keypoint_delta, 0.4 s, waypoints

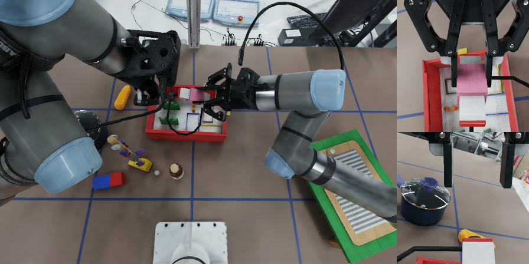R 7 456 284, -80 53 29, 12 -32 94, 35. L -82 393 274, 27 92 28, -12 32 -94, 47. Camera 788, 1 93 36, 100 -1 0

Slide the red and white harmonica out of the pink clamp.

R500500500504489533496511467 L527514500503498506503501496
